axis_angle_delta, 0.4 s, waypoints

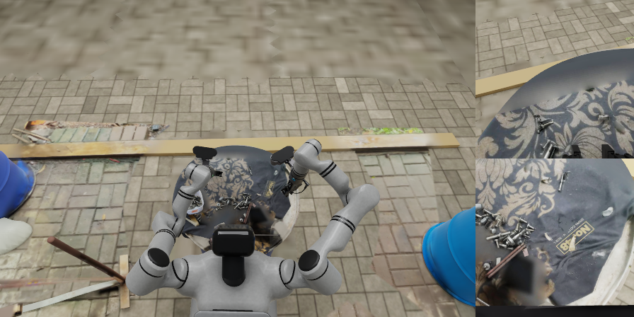R 351 -226 157, 2 3 -100, 52 -85 -1, 16. L 502 95 63, 50 -13 -86, -25 -97 1, 30. Camera -156 -1 1227, 53 -1 -85, 0 -100 1

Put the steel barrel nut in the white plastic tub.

right position: -0.1 -5.2 0.3; rotation: -0.60 0.59 -0.54 2.7; gripper: 1.6
left position: 0.1 -4.1 -0.8; rotation: 0.35 0.93 -0.09 3.4; gripper: 3.0
